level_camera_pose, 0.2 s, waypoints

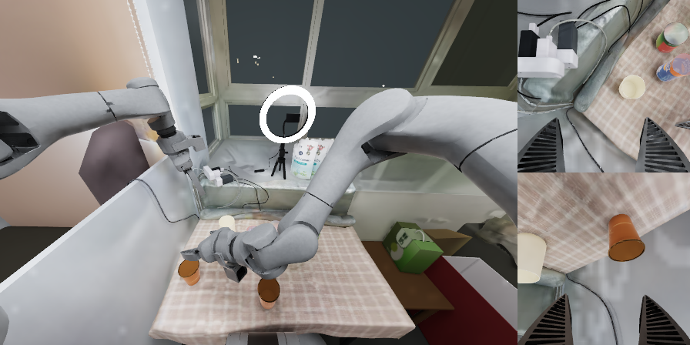R -204 487 331, -67 59 44, -61 -10 -79, 102. L -260 376 530, 15 98 16, 60 4 -80, 119. Base. Camera 668, 1 50 86, 100 -2 0
R449622333433559544439490421102 L435594382515598516560504420119 B500500500

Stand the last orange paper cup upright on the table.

R450619335433558545438488423104
